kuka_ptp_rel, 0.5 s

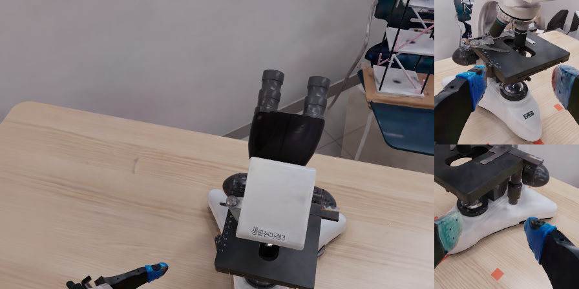R joints -33 36 6 106 19 29 10, 256 -142 209, 77 59 -23, 62 -79 5, 52. L joints 43 -26 1 118 -13 -19 -21, 222 94 248, 84 -55 1, -55 -84 3, 53. Camera -4 -9 798, 63 15 -76, 23 -97 0

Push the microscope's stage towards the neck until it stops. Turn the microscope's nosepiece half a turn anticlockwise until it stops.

R: PTP_REL {A1 18.08, A2 2.93, A3 -13.35, A4 -10.75, A5 2.40, A6 5.55, A7 5.01}
R: GRIP(7.3)
L: PTP_REL {A1 -4.59, A2 8.07, A3 8.32, A4 -6.64, A5 8.97, A6 7.75, A7 4.57}
L: GRIP(7.9)
